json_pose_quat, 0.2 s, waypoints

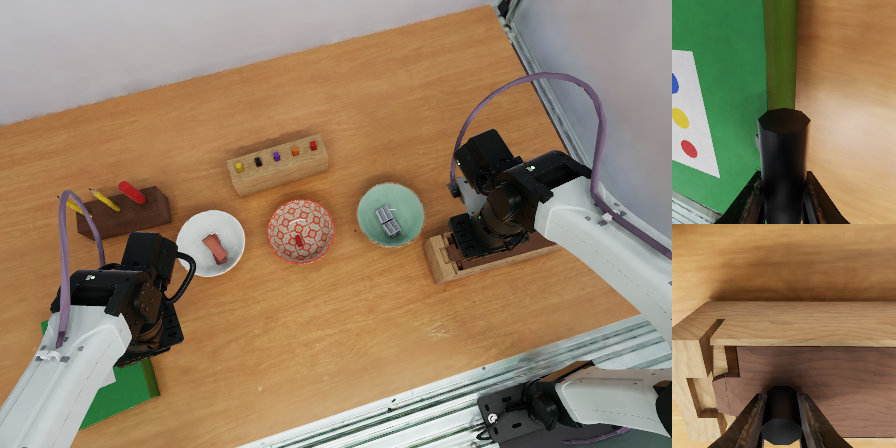R 263 -271 77, -2 0 -100, -3 -100 0, 18. L 266 274 70, -5 37 -93, 10 -92 -38, 19. Camera 153 -3 759, 29 -9 -95, -29 -96 0
{"right": {"position": [0.263, -0.271, 0.077], "rotation": [0.001, 1.000, -0.013, -0.008], "gripper": 0.018}, "left": {"position": [0.266, 0.274, 0.070], "rotation": [0.191, -0.980, -0.057, 0.016], "gripper": 0.019}}

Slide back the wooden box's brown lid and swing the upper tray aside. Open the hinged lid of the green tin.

{"right": {"position": [0.261, -0.310, 0.078], "rotation": [0.001, 1.000, -0.011, -0.009], "gripper": 0.007}, "left": {"position": [0.261, 0.280, 0.103], "rotation": [0.192, -0.980, -0.057, 0.016], "gripper": 0.014}}
